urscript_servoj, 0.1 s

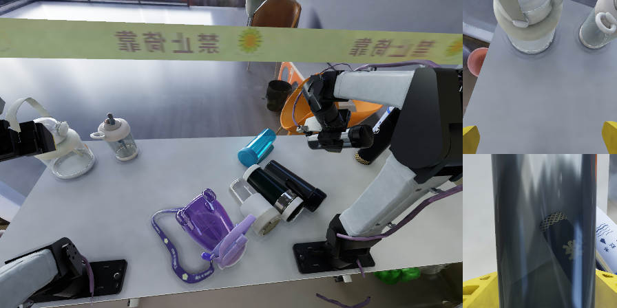R joints 0 97 70 -60 42 -55, 310 -421 125, 5 -67 -74, 80 -42 43, 65. L joints 20 52 68 -76 0 0, 184 378 236, 46 17 -87, 35 -94 0, 93. Camera -95 -5 542, 64 -10 -76, -10 -99 5
servoj([0.0058, 1.6871, 1.2290, -1.0485, 0.7397, -0.9667]) # right
rq_move(80) # right
servoj([0.3533, 0.9157, 1.1846, -1.3283, 0.0003, -0.0022]) # left
rq_move(3) # left

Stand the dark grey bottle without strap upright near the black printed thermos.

servoj([-0.0089, 1.7237, 1.2502, -1.0738, 0.9580, -1.1718]) # right
rq_move(192) # right
rq_move(2) # left
